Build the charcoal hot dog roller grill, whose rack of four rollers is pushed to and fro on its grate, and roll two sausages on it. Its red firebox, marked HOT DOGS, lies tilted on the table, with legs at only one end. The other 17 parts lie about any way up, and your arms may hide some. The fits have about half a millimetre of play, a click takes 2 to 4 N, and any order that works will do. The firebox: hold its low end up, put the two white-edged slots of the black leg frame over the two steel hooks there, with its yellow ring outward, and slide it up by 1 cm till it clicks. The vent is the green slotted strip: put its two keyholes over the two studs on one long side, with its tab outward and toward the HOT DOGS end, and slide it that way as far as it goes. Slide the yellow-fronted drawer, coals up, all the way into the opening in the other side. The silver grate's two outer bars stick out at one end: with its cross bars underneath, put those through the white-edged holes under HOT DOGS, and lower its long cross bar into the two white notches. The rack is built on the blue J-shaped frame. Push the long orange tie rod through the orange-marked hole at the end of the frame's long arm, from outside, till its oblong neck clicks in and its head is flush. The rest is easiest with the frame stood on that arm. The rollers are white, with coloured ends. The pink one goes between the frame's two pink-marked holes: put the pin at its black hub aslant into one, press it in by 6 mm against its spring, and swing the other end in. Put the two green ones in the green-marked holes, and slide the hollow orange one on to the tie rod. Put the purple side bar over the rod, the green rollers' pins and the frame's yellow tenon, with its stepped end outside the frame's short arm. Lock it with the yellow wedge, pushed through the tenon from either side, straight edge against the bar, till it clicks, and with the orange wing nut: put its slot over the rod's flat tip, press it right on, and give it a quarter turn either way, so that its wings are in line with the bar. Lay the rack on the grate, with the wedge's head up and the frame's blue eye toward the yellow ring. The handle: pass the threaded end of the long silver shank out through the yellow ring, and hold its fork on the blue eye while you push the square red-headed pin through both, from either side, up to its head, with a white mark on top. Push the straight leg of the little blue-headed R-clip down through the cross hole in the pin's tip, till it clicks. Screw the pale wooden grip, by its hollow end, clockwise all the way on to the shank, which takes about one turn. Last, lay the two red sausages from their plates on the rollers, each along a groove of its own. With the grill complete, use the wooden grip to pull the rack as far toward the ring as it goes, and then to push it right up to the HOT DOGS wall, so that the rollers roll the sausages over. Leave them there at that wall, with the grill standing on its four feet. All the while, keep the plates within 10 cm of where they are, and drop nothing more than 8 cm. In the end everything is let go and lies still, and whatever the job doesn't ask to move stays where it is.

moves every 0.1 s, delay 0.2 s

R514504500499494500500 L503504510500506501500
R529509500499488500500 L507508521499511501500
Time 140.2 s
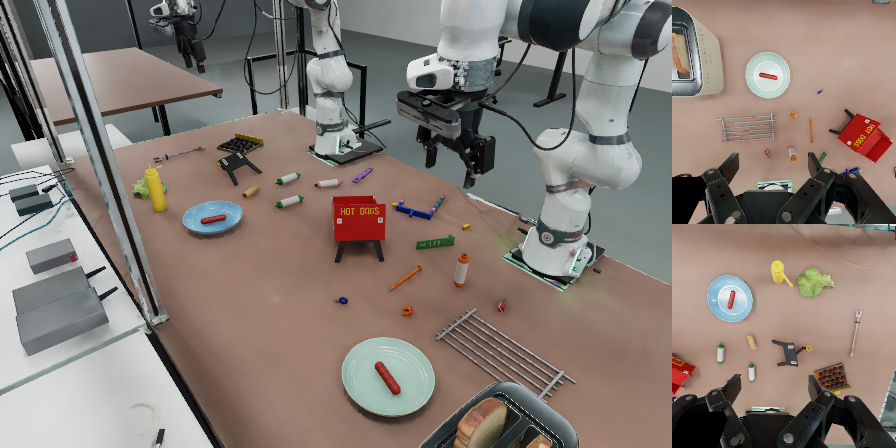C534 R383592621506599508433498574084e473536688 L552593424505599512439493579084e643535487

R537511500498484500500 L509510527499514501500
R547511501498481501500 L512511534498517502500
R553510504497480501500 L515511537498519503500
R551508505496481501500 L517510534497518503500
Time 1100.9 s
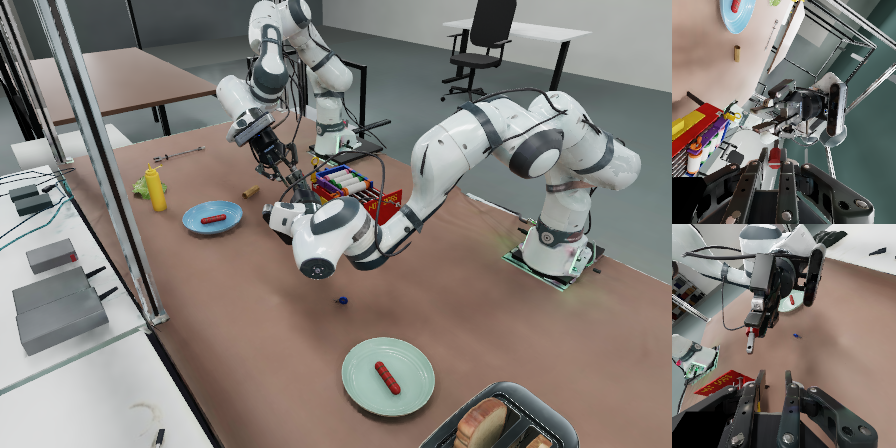C534 R470640514556561444418549472026e453557660 L477627503484492598453413485016e593584462

R482484509501501499511 L498459499
R475487509502502499511 L499456500
R468488509503503500510 L500450500
R473491508503503499500 L500460500
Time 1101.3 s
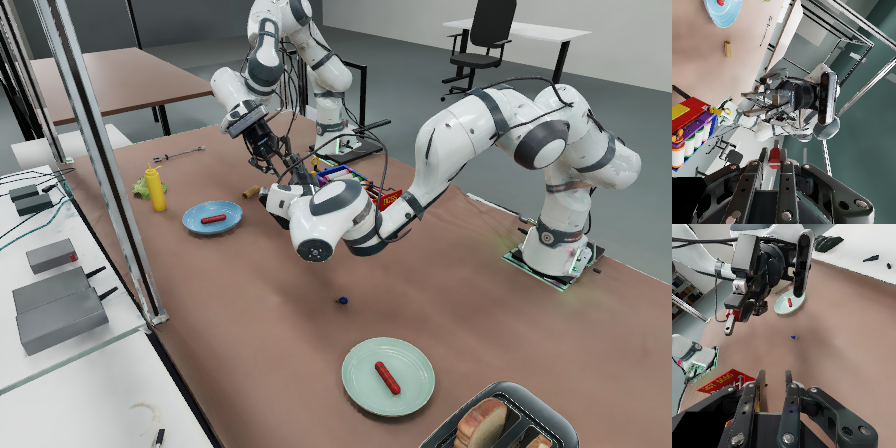C534 R465636515555562444417548472032e454555662 L476616502484492598453413485016e595580463

R468493508503503500500 L501458500
R463496508503503501500 L502456501
R456498509504504501500 L503451502
R464498508504503501500 L503460502
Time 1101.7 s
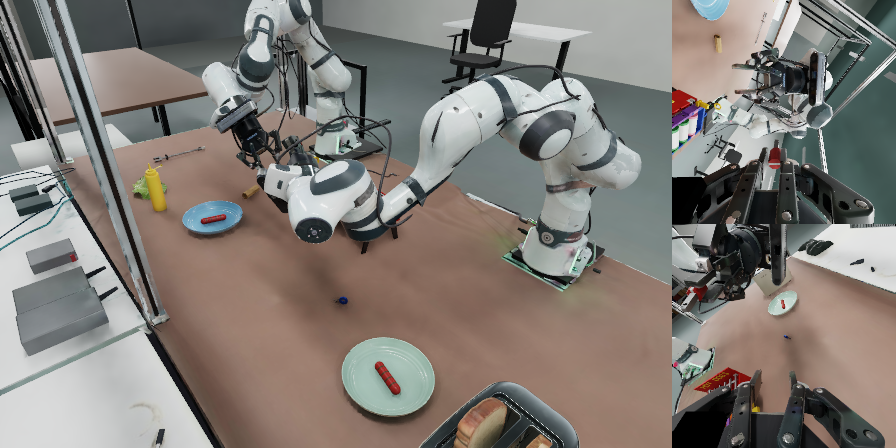C534 R456634518552563442416547475037e453554664 L476604502484492598453413485016e597575464

R462499510504502501500 L505460503
R461500511505502502500 L506460505
R455501513505503502500 L507456506
R464500511505502501500 L507465505499500497490
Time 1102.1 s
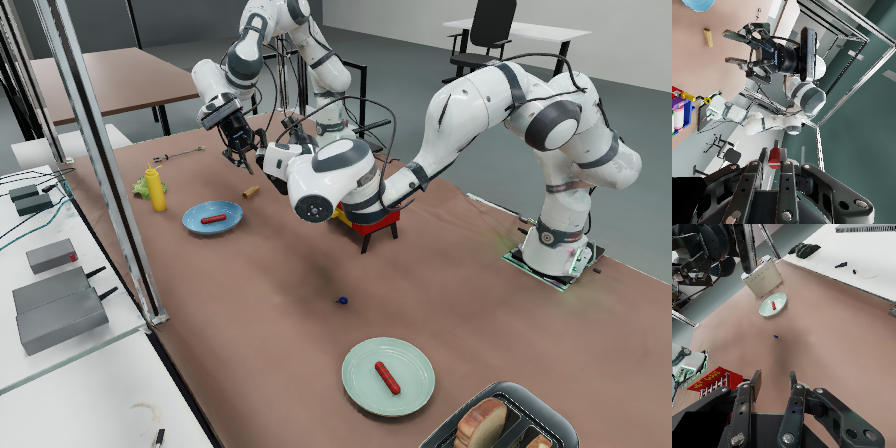C534 R445634520549564441414547479037e452554666 L477592503484492598453413485016e600571465

R463501513505503501500 L509474511497501496490
R461502514505503502500 L510482515496502496490
R456503516506503503500 L511486520495504495490
R465502514505502502500 L509491518495503496490
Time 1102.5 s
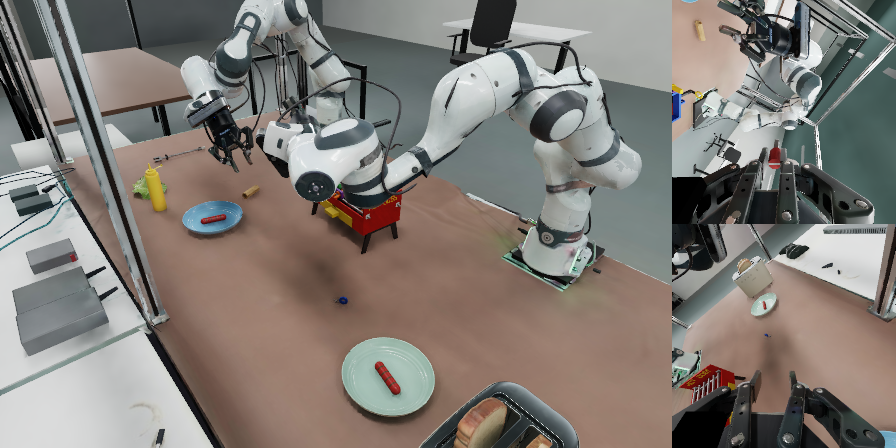C534 R434634523546566440413546483037e450554667 L478583504485492599453413486016e602567466

R464502515506503502500 L511503524492505495490
R462502517506503502500 L513515529489507494490
R457503520507504502500 L515523535486508494490
R466503517506502501500 L511519528489506495490
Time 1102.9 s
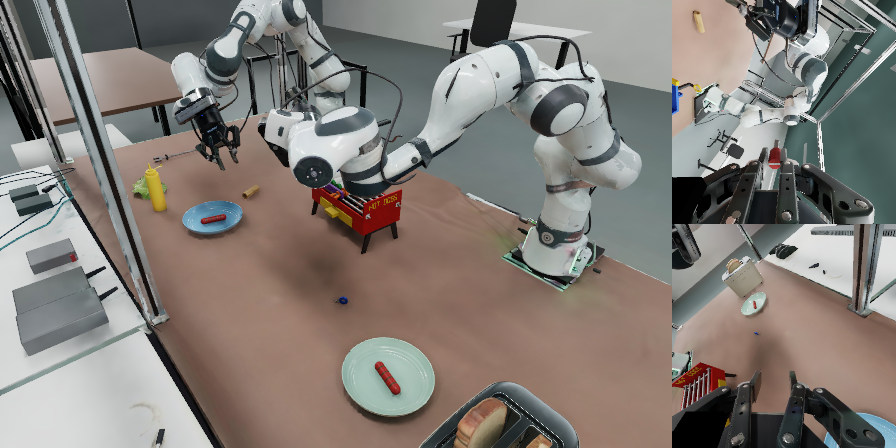C534 R423634527542568440411544487037e449554669 L480580509489495599451413490016e602565468

R464503518506503501500 L513521529488507495490
R463504520506503502500 L515525529486507494490
R458505522506504502500 L517530531484509494490
R467505519506503501500 L514523524486507495490
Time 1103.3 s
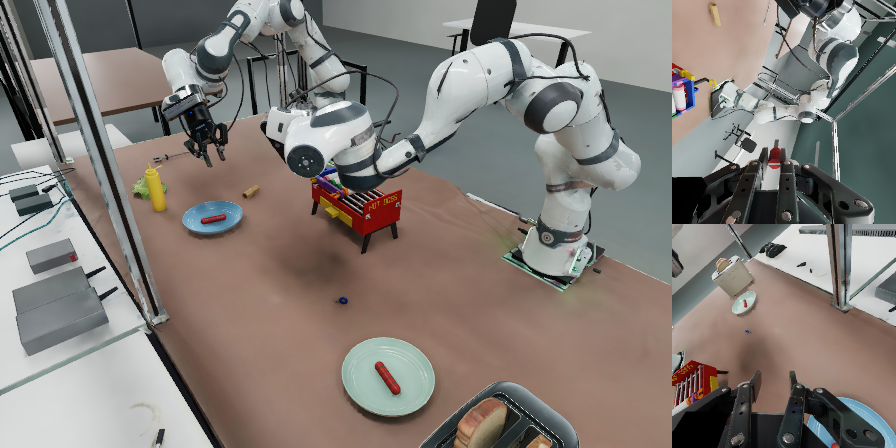C534 R413634532539571441410543492037e448554670 L484586519497503600449414501016e601565471

R466505521506503501500 L515523524486507495490
R464505523507503502500 L517526524484508495490
R459505526507504502500 L519531526482509495490
R468505521507503501500 L515523520485507496490
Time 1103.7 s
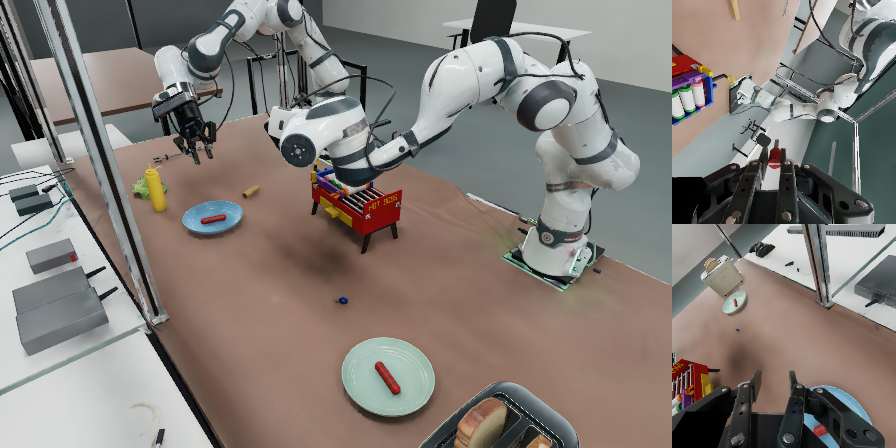C534 R402635537535573441409541497037e446555671 L488594527506513599447416514016e600565474

R467505523507503501500 L515523520485507496490
R466506525507503501500 L517525518484507497490
R461506528508504502500 L520529519482509497490
R469506523507503501500 L516521514485507497490
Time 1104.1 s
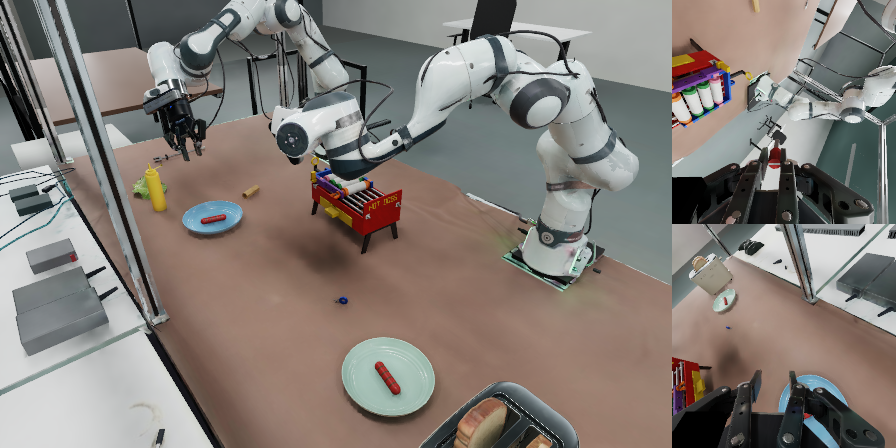C534 R392635544531576442408539501037e445555673 L492602535515523596447420527016e598564478

R468506525507504501500 L517521514485507497490
R467507527507504501500 L518523513484507497490
R463508531508504501500 L520527514482509498490
R470507526507503501500 L516520510485506498490
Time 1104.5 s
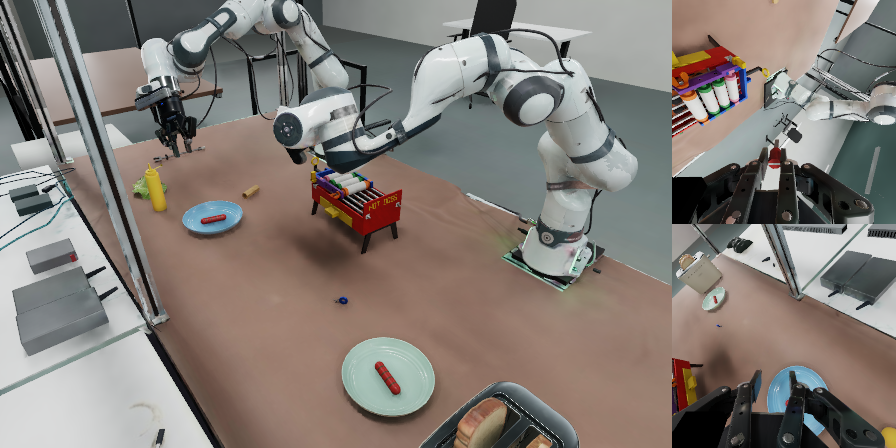C534 R383635550527578444407537506037e444555674 L497609541524533591449424540016e597564482

R469507528507504501500 L516520510484507498490
R468507529508504501500 L517521508483507499490
R465508534509505501500 L519524508481509499490
R472507527508504500500 L515518506484506499490
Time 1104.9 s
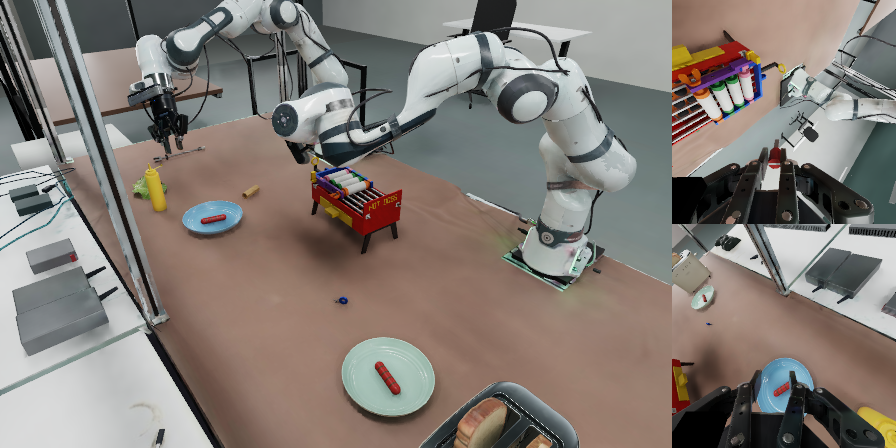C534 R374636557524580445407535511037e443555676 L502616545532542585452430553016e596564485

R471507529508504500500 L515517505484507499490
R470508531508504500500 L515519503483507500490
R466509536508505501500 L517521503482508500490
R472509529507504500500 L512515502485506500490
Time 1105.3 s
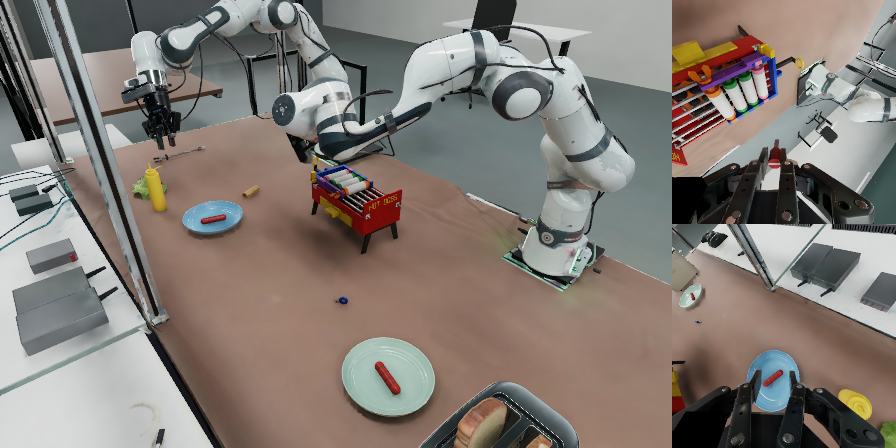C534 R366636565520583448407534517037e442556678 L507623549539551576457437564016e596564489

R472509531508504500500 L513515501484506500490
R472509533508504500500 L513516499483507501490
R468509537509505501500 L515518498481509501490
R474509530508504500500 L511512498484506501490
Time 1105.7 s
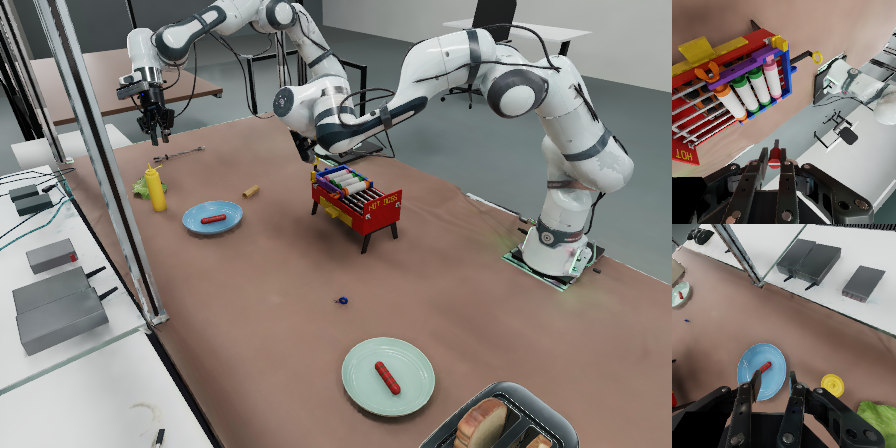C534 R358636574517585450408532522037e441556679 L512629552545559567463444574016e595564493

R474509533508505500500 L510511498484506502490
R473509535509505500500 L510511496483507502490
R470510540509506500500 L511514495481508503490
R476509532508504500500 L508509495484506502490
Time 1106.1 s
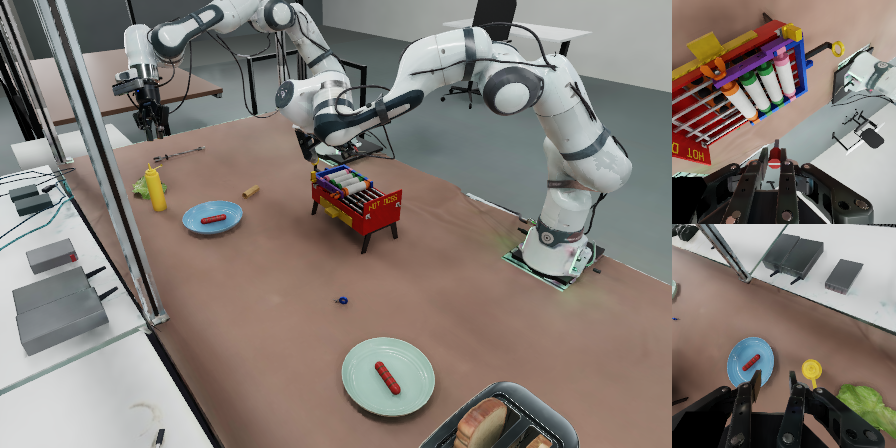C534 R350636583514587453408529528037e440556681 L516634553551566555470453583016e595564496

R475509534508504500500 L507508496484506503490
R475509537509505500500 L507508494483507503490
R472510542509506500500 L508509492482508504490
R477510534508505499500 L505505493485506503490
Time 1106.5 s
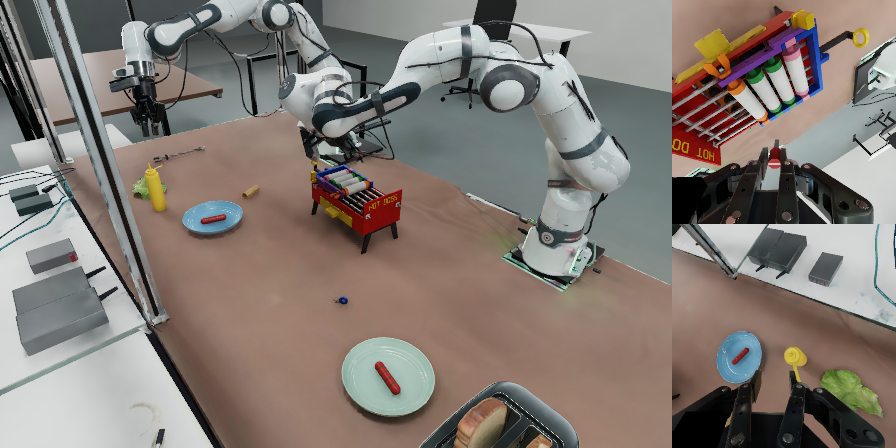C534 R343636592510589456409527533037e439556683 L520639554554572543478462590016e595564500

R477509536508505499500 L504504493485506504490
R477509538509505499500 L503504491483507504490
R474509543510506499500 L503505490482508505490
R479510534509505499500 L501502492485506505490
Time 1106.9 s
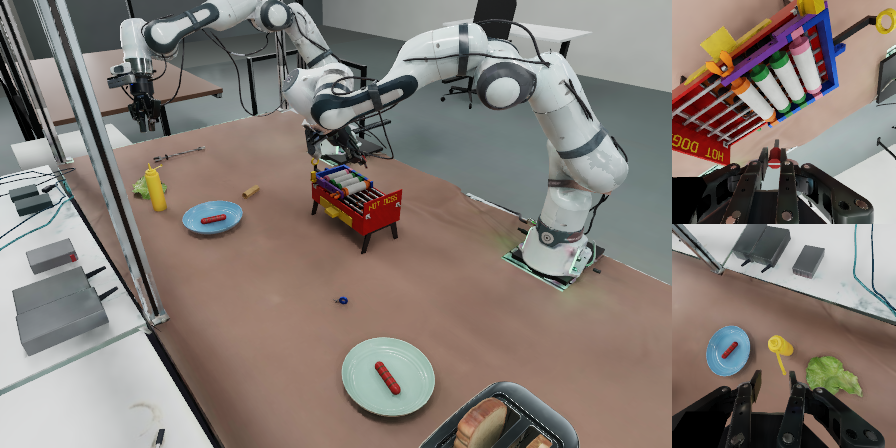C534 R337636602508591460411524538037e438556685 L523642553556577530487472595016e595564504

R478510536508505499500 L500500493485506505490
R478511538509506499500 L499500491483507506490
R475511544510506499500 L499500490482508506490
R479511536508505499500 L497498492485506506490
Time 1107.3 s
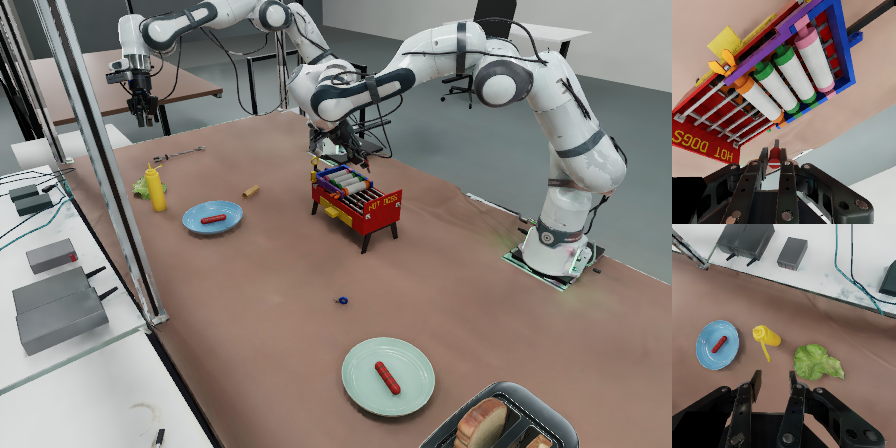C534 R332636612505593464413522544037e437556686 L525645553556581517496483598016e596564508

R479511538508505499500 L496496493485506506490
R479512540509506499500 L495495491484507507490
R477512546510507499500 L494494490483508508490
R481511536509506499500 L493493492486506507490
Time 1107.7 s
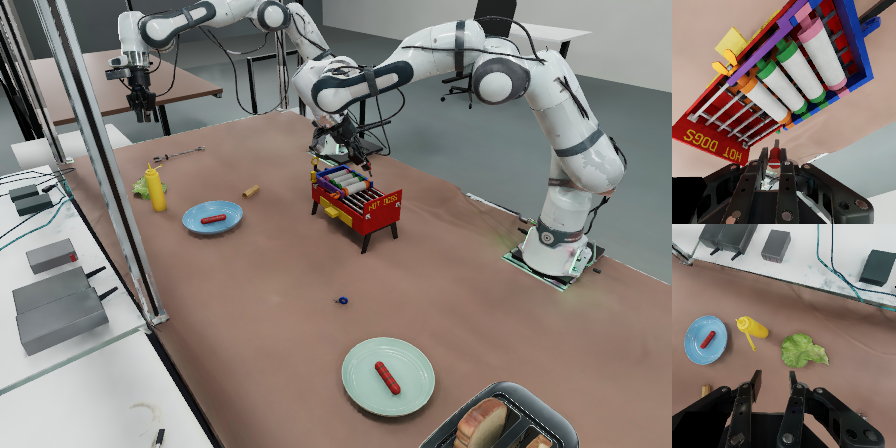C534 R327635623503595468415519549037e437556688 L526647552555584502505494600015e596564511

R481511538509506499500 L493491494485506507490
R481511541509506498500 L492490493484506508490
R480511547510507498500 L490490492483508509490
R482511538508505498500 L490490494486506508490
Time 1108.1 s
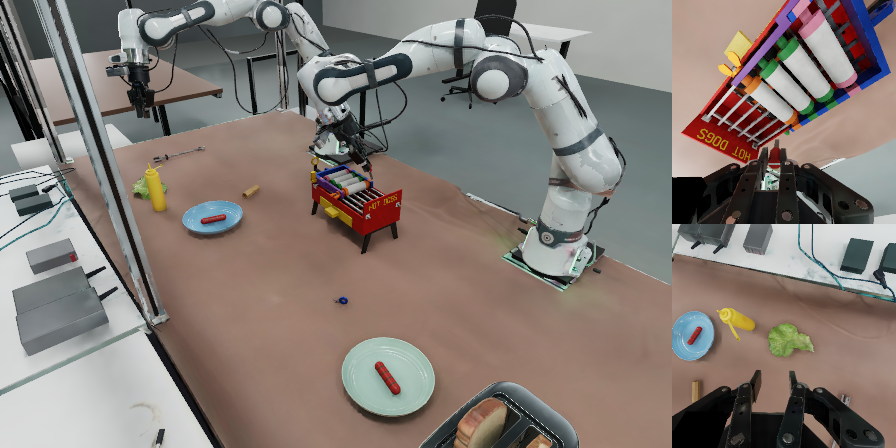C534 R322635633501596472418516554037e436556690 L527648551551585489514505599015e597563515

R482511540509506499500 L489487495486506508490
R482512542509506499500 L488486495486506509490
R481512547510507499500 L487484494484508510490
R484512538509506498500 L488485496487506509490
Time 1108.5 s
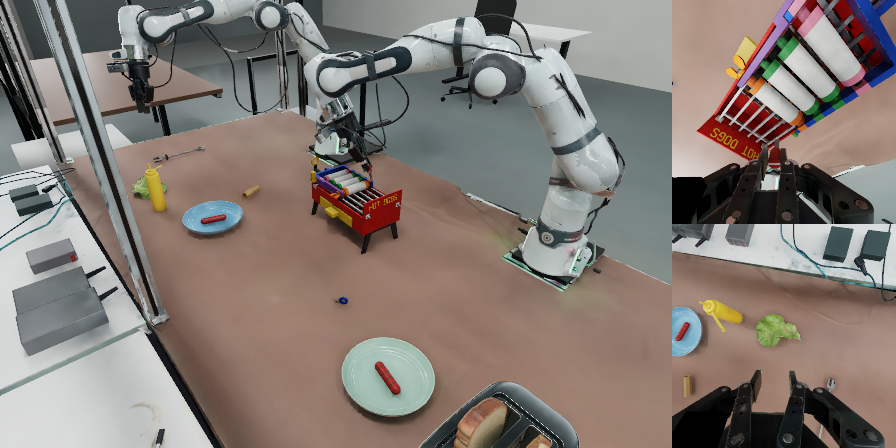C534 R319634645499597477421514559037e436556692 L527648550546585475522516596015e599563519

R485511540509506498500 L488484498487506510490
R484510543510507498500 L486482498486506510490
R483510549510507498500 L485480497485508511490
R485511539509506498500 L486481498487506510490
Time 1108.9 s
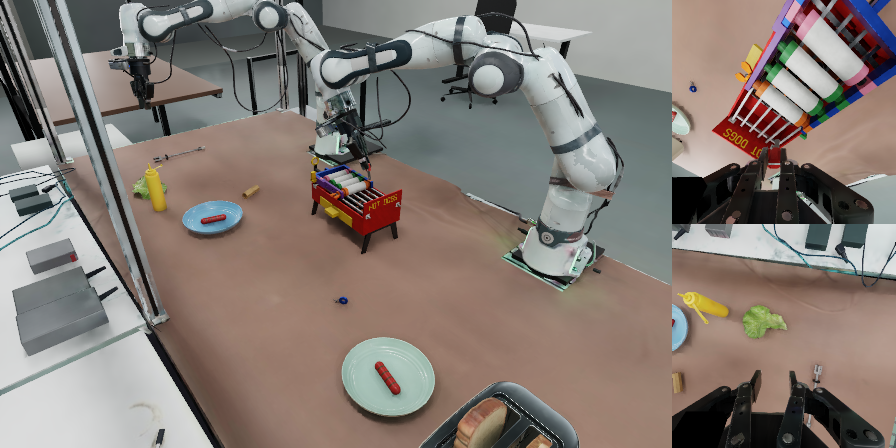C534 R316634656498598481424510564037e435556694 L526647550539584463529527592015e600563522

R485512541509506498500 L486479501487506511490
R485513544510507498500 L484477501486507512490
R485513548510508498500 L483475501485508512490
R484522549510508498500 L481469505483510514490
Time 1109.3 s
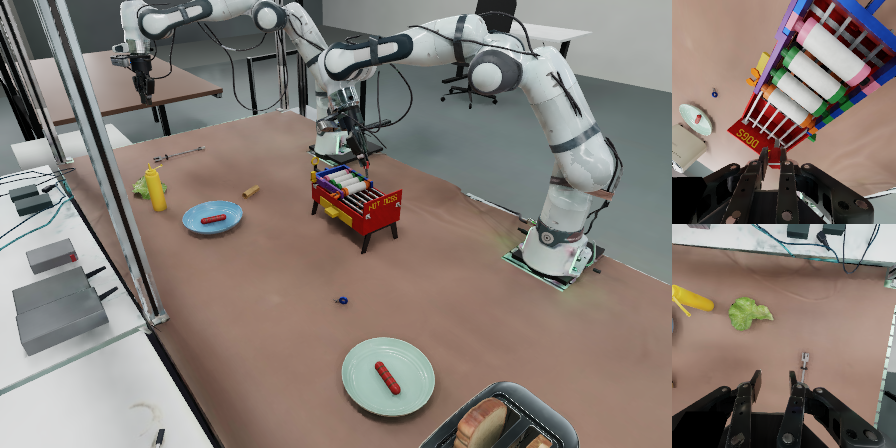C534 R313632667497599486427507568037e435557696 L524644550531582451535538586015e601563526

R484531548510508498500 L480465509482512516490
R486531536509506498500 L483469509486509514490
R486542524507504498500 L484469511487508514490
R485550514506503499500 L483467510487508514490
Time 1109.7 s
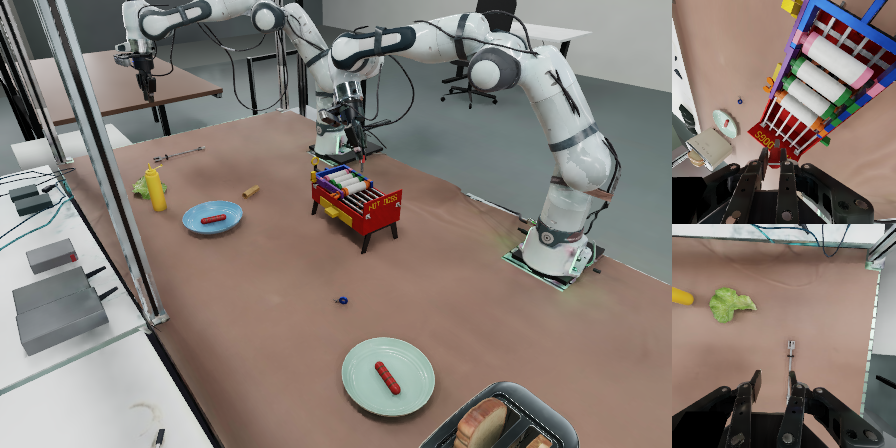C534 R311635680497600492432504573037e434558697 L521640551517576437540553575015e604563531

R485555510506502499500 L482466509487508514490
R488562509506502500500 L483464512487508515490
R491564509506501500500 L483462516488509515490
R494565508505501500500 L484460518488509516490
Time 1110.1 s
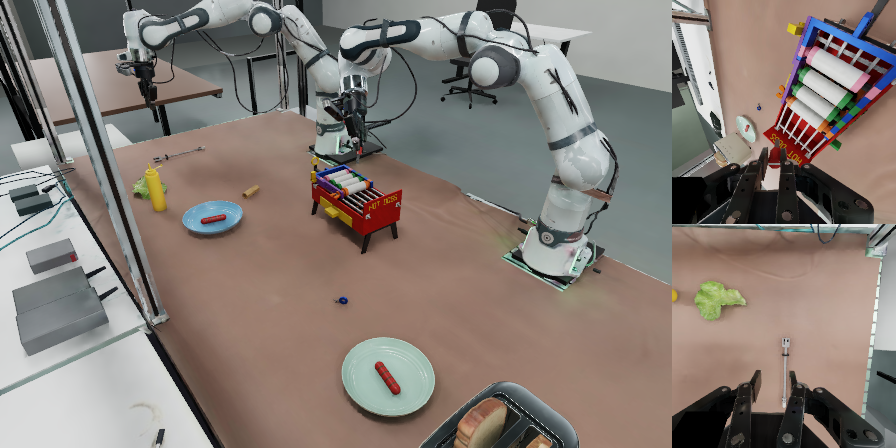C534 R309644683498600493434504575037e431561698 L518634554505569428543564564015e607563535

R496549508505501499500 L486467513491506513490
R498549507505501499500 L487464516490507514490
R499550507505500499500 L486461518490508515490
R499551507505500500500 L486459520489509516490
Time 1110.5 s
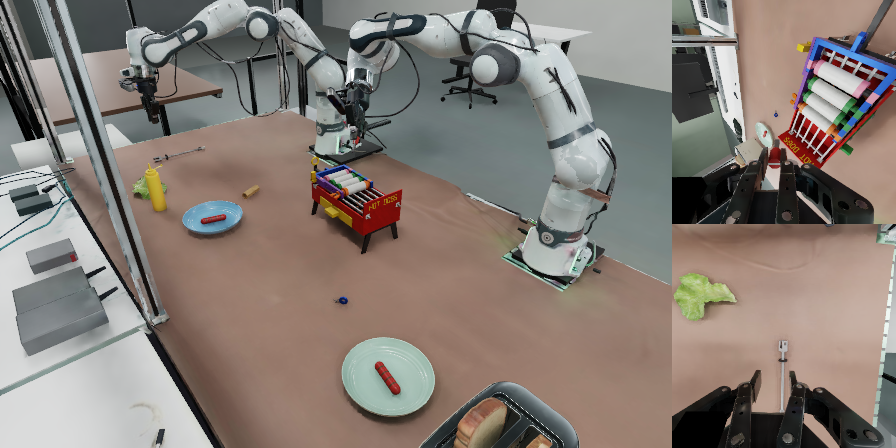C534 R308658683498600494434503575037e428565698 L516627559492561422542574553015e609563539

R500554506505500500500 L488454526489510517490
R501553506505500500500 L490450530488511518490
R502547506505500499500 L491453528490509517490
R502540505505500499500 L493452530490509517490
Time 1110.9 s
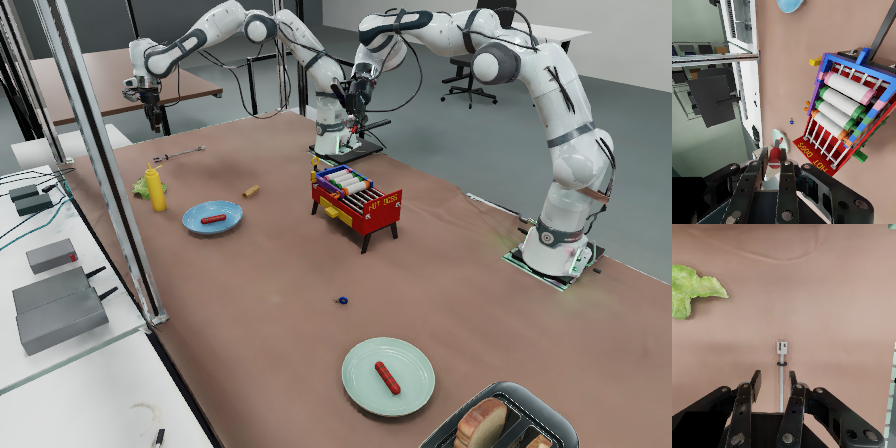C534 R309669684497600494435503576037e426567697 L513620564478552417539582541015e612563542

R501534505504499499500 L493450531491510518490
R500530504504499500500 L493451530491510517490
R500524504504499500500 L496450533492510518490
R499520504504499500500 L499449534492510518490
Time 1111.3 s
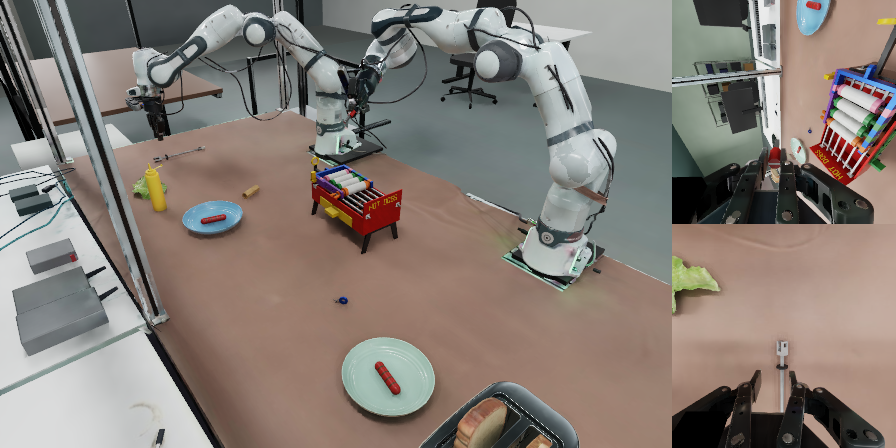C534 R310677684498600494435503576037e425569697 L512610573463539416533590528015e616563546

R499517504504499499500 L500448536492510518490
R499516504504499499500 L503448537493510518490
R499516504504499499500 L505448537493510518490
R499516504504499499500 L506448537494510518490
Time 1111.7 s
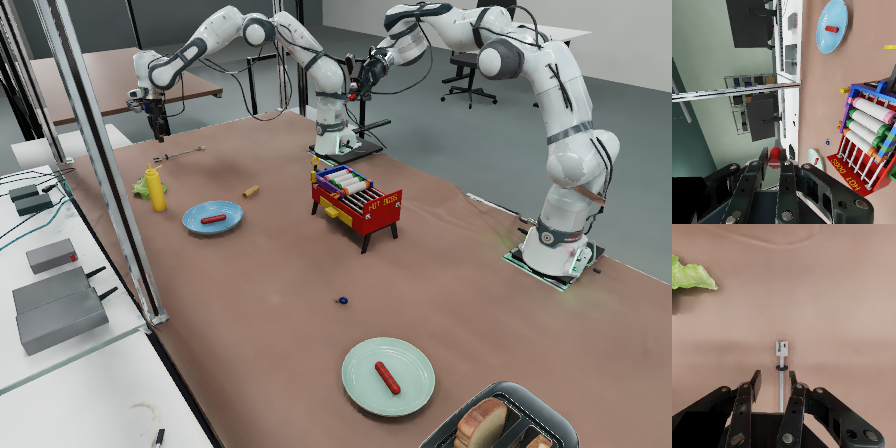C534 R310679684498600494435503576037e424570697 L513599582451527417524596516015e620563549

R499516504504499499500 L507449538494510518490
R499516504504499499500 L509450538494510518490
R499515503504499500500 L508457532496508515490
R497511501 L507472530497507514490
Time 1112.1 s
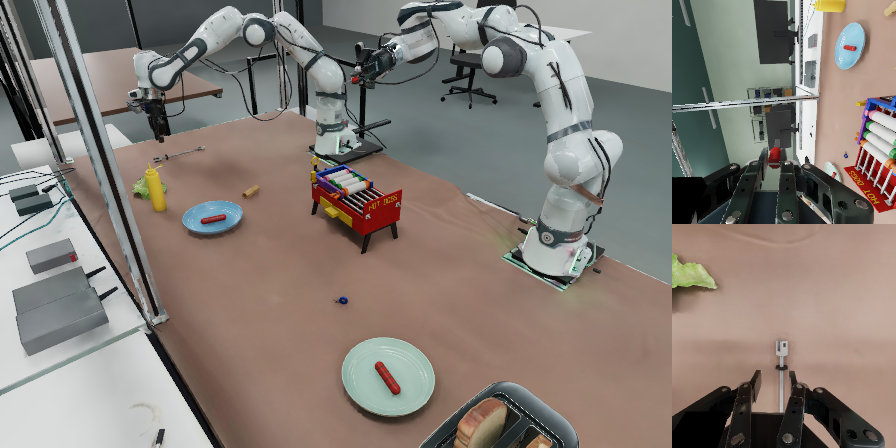C534 R310679684498600495435502576037e424570697 L515589592440514421514599507015e624562552

R496505499 L505484529498506513490
R497500499 L500503525499505512490
R497498499 L497520522499504510490
R497498500 L495527519499503509490
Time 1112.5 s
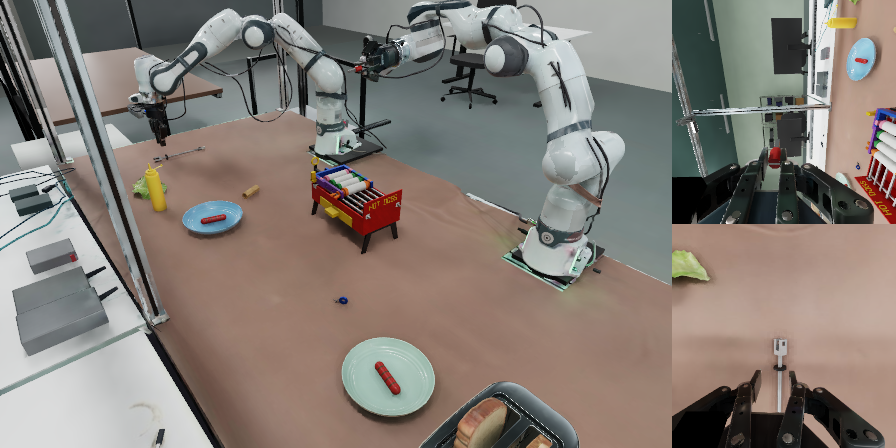C534 R310683685498600497434501575037e423572697 L518584600434506425506600502015e626563554

R497498500 L494532516499503508490
R497498500 L494533515500503508490
R497498499 L494533514501503507490
R498498499 L495521513501503507490
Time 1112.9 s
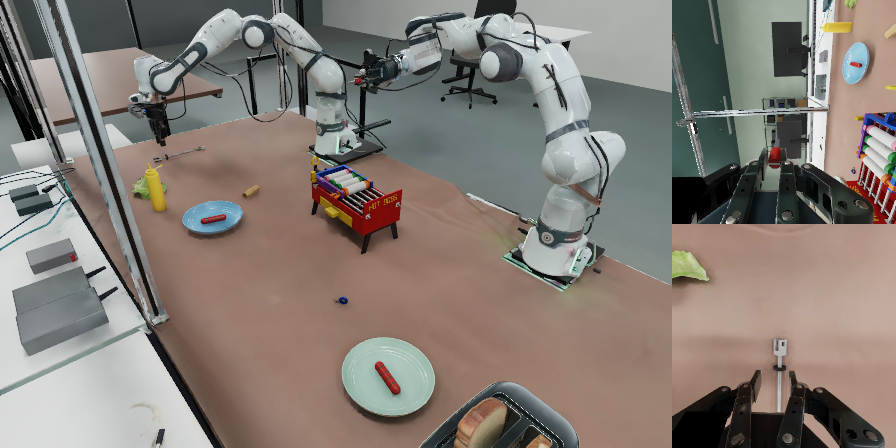C534 R310683685498600498434501575037e423572697 L518595603433503426504600501015e625568557

R498499499 L496522512502503506490
L496525512502503506490
L496532512503503506490
L497525512503503506490
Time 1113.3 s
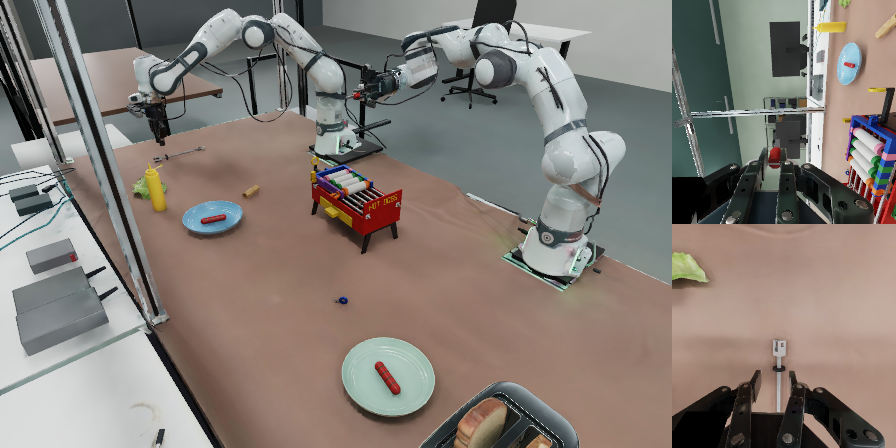C534 R310683685498600498434500575037e423572697 L517607604433502425503600499015e623573560

L497529511503503505490
L498531510503503505490
L498536509503503504490
L499527509504503504490
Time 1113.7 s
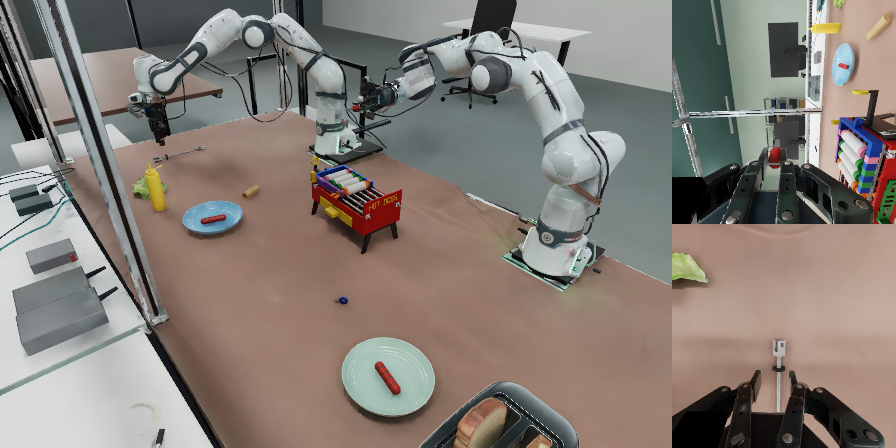C534 R310682685498600498434500575037e423572697 L516617604433500426502600499015e622577562

L500530507504502504490
L500533506504502504490
L501535505504502504490
L500530506504502504490
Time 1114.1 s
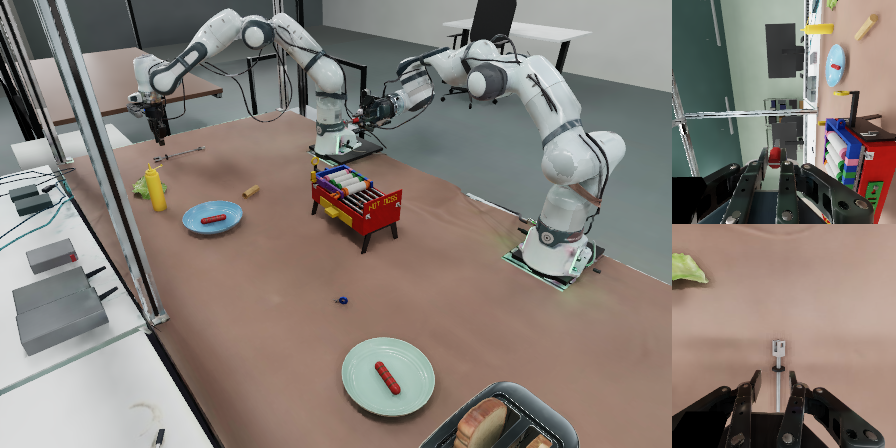C534 R309682685497600498434500575037e423572697 L517628604433499426501600498015e621582564

L500526506504502504490
L500521506504502503490
L499517506505502503490
L499514506505502503490
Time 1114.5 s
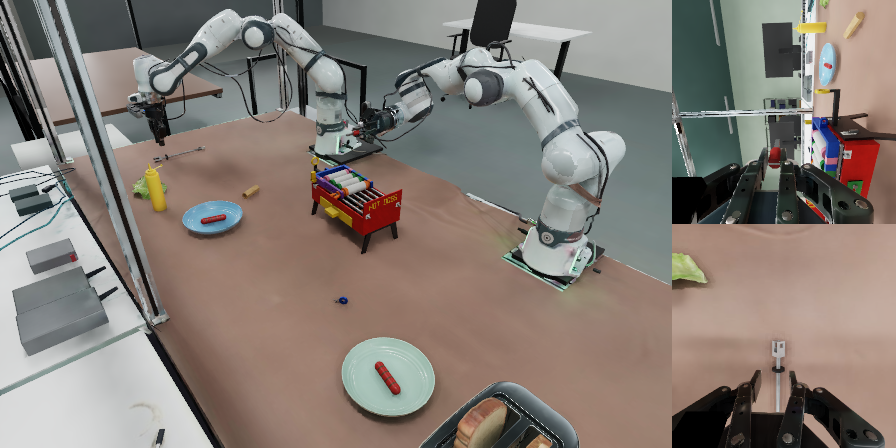C534 R309683685497600498434500575037e423572697 L517639603433499426501600498015e620586565

L499511506505502503490
L498509506504502503490
L498508506504502504490
L498507506504502504490
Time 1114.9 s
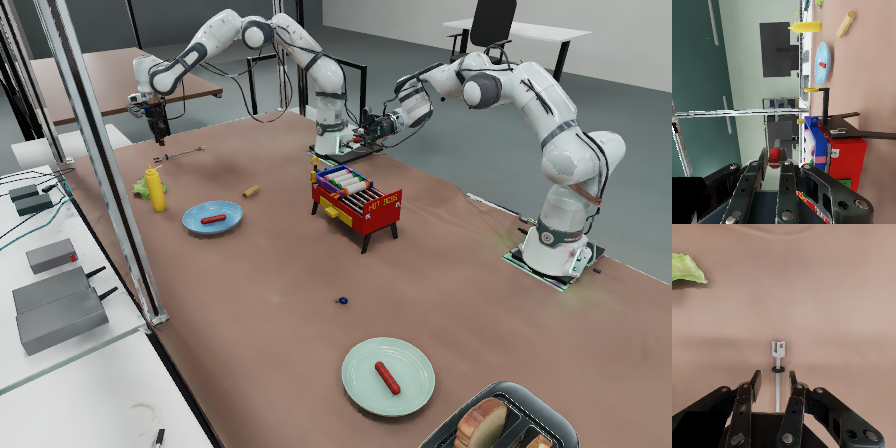C534 R309683685497600498434500575037e423572697 L518644602433499426501600498015e619588566

L498507506505502504490
L498506507505502503490
L497503507505502503490
L497501507504502503490
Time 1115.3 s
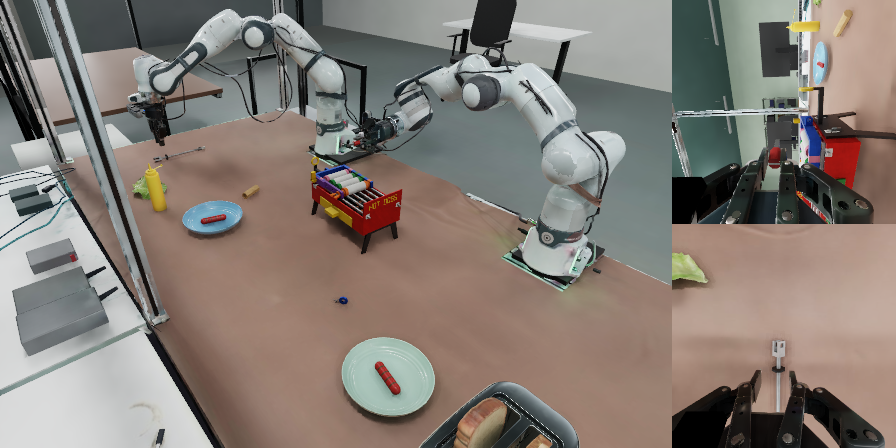C534 R309683685498600498434500575037e423572697 L518647602433499426501600498015e619590566

L497499508504502503490
L497498508504502503490
L497498508505502503490
L497498508505502503490
L497498508505502503490
L497498508505502503490
L497497507504502504490
L497497506504501503490
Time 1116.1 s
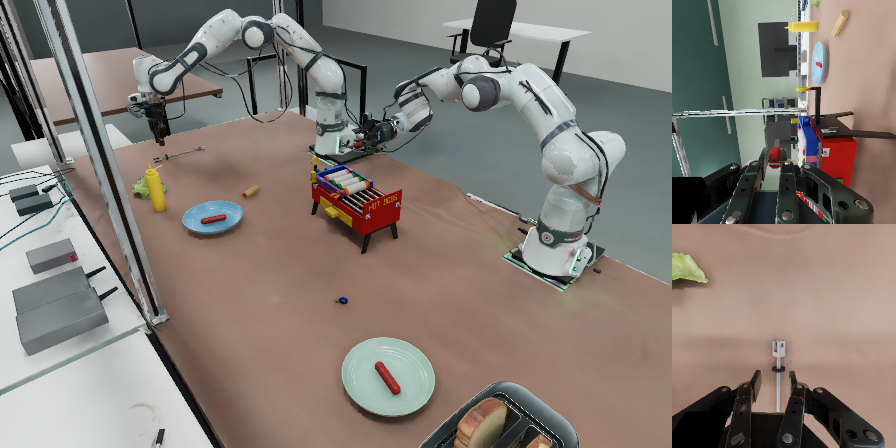C534 R309683685498600498434500575037e423572697 L518649602433499426501600498015e619590566

L498496505502501502490
L498496505
L498495505
L498495505
